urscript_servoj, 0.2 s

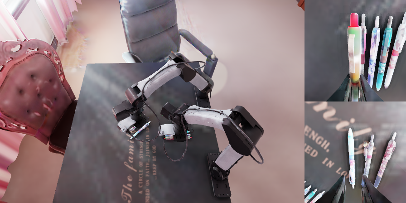R joints 30 129 111 -71 -1 -13, 382 -6 77, 1 2 -100, 68 -73 -1, 25. L joints -44 90 51 -51 2 -43, 175 54 48, -3 -2 -100, -1 -100 2, 12. Camera 316 455 948, -1 -57 -82, -100 2 0
servoj([0.5270, 2.2543, 1.9431, -1.2376, -0.0105, -0.2265]) # right
rq_move(190) # right
servoj([-0.7594, 1.5710, 0.8952, -0.8953, 0.0355, -0.7551]) # left
rq_move(223) # left

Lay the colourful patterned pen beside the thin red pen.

servoj([0.5342, 2.2735, 1.9441, -1.2514, -0.0007, -0.2279]) # right
rq_move(188) # right
servoj([-0.7659, 1.5776, 0.8751, -0.8808, -0.0005, -0.7715]) # left
rq_move(237) # left
